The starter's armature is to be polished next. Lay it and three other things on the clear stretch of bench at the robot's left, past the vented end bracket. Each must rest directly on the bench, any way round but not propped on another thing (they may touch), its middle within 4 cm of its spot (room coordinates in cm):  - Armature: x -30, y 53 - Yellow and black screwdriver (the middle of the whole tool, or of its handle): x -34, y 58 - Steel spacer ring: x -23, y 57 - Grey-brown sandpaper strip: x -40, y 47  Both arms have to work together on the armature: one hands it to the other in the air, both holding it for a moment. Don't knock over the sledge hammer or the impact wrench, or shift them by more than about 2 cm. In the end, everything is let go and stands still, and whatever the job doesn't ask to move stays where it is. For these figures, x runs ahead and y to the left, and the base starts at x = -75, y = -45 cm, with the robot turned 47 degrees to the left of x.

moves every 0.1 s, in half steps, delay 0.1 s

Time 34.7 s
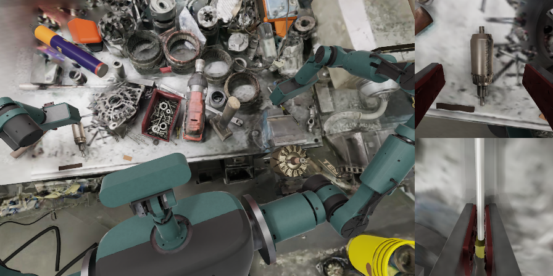C577 R578727337488598486586518548005e605602300 L397703306498599515596498529058e353624240 E500551

R509422505 L534472501505498487500
R510406501 L544464500505498485500
R512394502 L552458501508496484500
R497390509498500506496 L554454502508496482500
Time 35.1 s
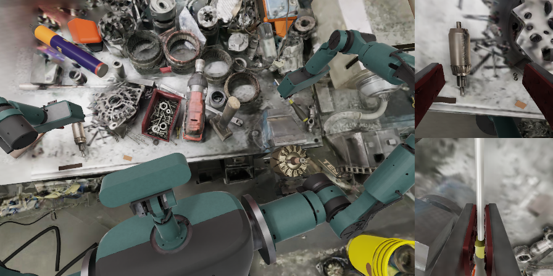C577 R580707337488598485586518548005e606596291 L407696307509598519594485531058e353623238 E500551

R482390517497500509496 L557454500507498479500
R454398529495502513496 L557454500507496479500
R433406541494502519496 L556454502508496482500
R424414544490502522496 L555454500508498482500
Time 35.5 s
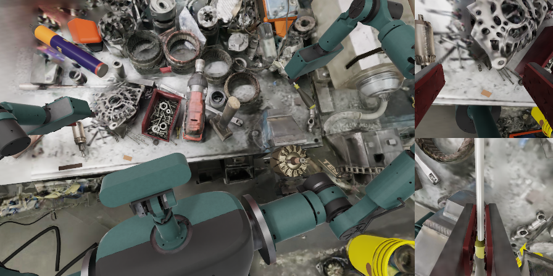C577 R572685343478596482584528546005e605594289 L420686307523594525590469532058e352621237 E500551

R419416544490502522496 L555454500509496480500
R410424541490502522496 L557454500507496479500
R403430537490502522496 L557454500507498479500
R396440526491502520496 L557454500508496482500
